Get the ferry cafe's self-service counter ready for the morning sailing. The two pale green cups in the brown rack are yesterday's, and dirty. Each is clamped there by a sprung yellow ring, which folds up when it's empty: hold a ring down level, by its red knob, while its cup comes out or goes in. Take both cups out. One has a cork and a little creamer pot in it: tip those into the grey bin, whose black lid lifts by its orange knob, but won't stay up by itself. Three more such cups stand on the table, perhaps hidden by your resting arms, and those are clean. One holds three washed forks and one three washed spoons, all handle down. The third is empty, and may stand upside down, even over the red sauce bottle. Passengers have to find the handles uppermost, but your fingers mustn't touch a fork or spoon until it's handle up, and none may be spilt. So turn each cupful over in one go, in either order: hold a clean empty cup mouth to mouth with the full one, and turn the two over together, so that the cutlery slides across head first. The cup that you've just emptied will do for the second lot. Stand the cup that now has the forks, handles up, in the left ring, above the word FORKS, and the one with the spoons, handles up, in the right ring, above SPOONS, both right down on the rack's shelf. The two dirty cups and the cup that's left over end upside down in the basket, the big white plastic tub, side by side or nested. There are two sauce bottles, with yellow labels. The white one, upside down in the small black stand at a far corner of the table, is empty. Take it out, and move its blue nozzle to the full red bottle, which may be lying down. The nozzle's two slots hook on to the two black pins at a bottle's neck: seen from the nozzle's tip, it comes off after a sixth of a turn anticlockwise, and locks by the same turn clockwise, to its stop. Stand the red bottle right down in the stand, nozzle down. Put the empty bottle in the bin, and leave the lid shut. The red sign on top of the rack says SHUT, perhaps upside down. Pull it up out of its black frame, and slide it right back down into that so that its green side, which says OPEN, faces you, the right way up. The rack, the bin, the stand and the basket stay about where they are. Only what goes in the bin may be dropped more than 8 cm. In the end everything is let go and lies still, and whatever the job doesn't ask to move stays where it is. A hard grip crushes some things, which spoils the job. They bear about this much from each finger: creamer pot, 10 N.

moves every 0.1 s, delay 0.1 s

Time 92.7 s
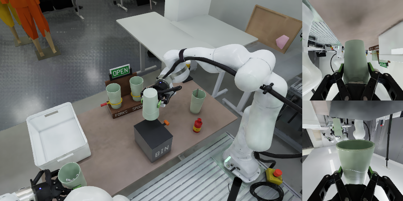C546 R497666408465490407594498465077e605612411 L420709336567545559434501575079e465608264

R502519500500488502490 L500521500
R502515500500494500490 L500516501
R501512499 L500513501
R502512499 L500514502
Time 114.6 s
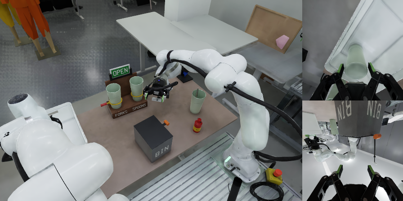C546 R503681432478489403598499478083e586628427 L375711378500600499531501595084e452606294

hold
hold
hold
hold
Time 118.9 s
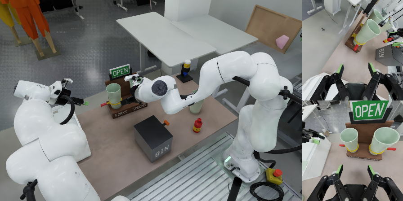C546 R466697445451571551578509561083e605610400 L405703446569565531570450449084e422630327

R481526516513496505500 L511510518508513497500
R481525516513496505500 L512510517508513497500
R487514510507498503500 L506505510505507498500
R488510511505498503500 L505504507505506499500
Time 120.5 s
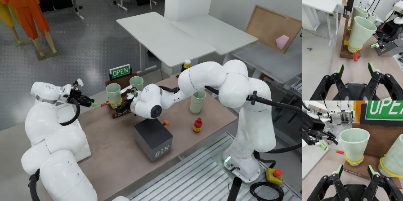C546 R451713458438549561570500571083e584621402 L417712456583553518543460419084e414650340

R498500504 L501498501
R499499503 L499498501
R499499502
R499499502
R499499502
R500500502
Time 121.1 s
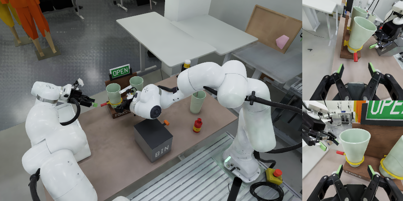C546 R451713458438548562570500571083e583622402 L417712456583553518543461419084e414650340

hold
hold
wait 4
R490501508 L508505502501500500460
R482501515 L515509503501500499460
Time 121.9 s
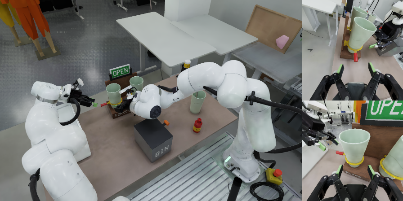C546 R450713459438548562571500571083e583622402 L417712456583553518543461418082e415650340

R485503512 L513508503500500500460
R489502509 L509505502500500500468
R491498509 L506503501500500500477
R488499512 L509506501500500500485
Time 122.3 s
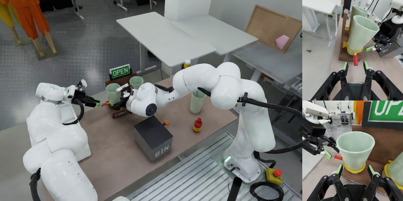C546 R444713465438548562571500571083e578626404 L422715457584552517542461418046e416649341

R490502509 L508505502500499501494
R495501504 L505502501
R496500503 L504501500
R496500504 L504503500
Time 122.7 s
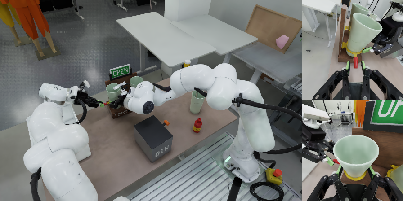C546 R441713468438548562571500571083e575629405 L424717458583553518542461418040e416649341

R494500505 L505504501
R494501505 L505503501
R495501505 L505502501
R496500504 L504502501
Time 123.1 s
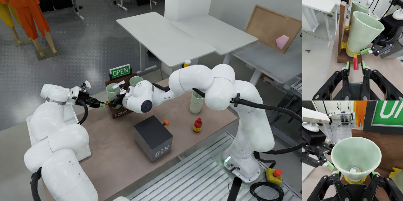C546 R439713470438548562571500571083e574630406 L426718458583553518542461418040e417648341

R498500502 L502501500
hold
hold
hold
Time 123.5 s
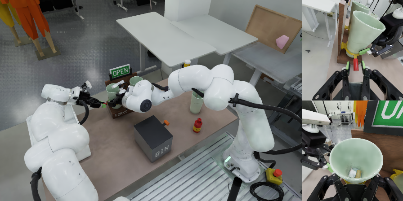C546 R439713470438548562571500571083e574631407 L427718458583553518542461418040e417648341

hold
hold
hold
hold
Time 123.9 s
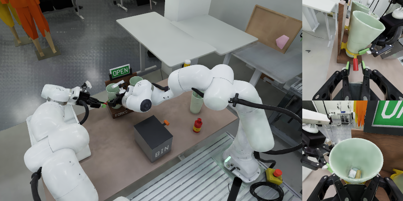C546 R439713470438548562571500571083e574631407 L427718458583553518543461418040e417648341

hold
R500500500500499499460 L500500500500500500460
R500500500500499499460 L500500500500500500460
R500500500500500500460 L500500500500500500462
R500500500500500500460 L500500500500500500471
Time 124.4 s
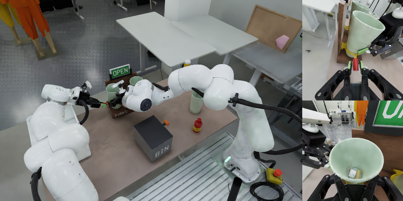C546 R439713470438549561570500571078e574631407 L427718458583553518543461418021e417648341

R500499500500500500460 L500500500500500500480
R500499500500500500460 L500500500500500500482
L500500500500500500482
L500500500500500500482
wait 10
L500502500504500501490
L500504500507500503490
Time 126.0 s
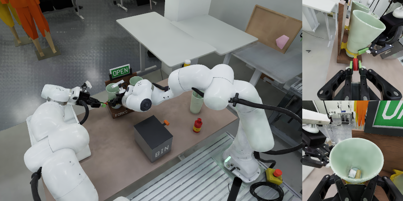C546 R439713470438549561570500571078e574631407 L427718458583553519542462418018e417647341

L500505501508500504490
L500505500508500504490
R500490500 L500503500505500502490
R500480500
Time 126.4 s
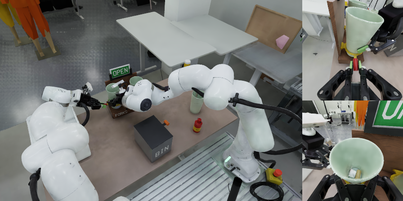C546 R438712470438549561570499571078e575630407 L427720458580555524544474414018e418643339

R501482500
R502487500
R501491499
R499486499
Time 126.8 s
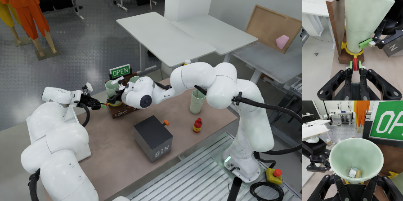C546 R439705470438549562570499571078e577628407 L427720458580555525544474414018e418643338

R500488499
R501494500
R501494499
R501493499
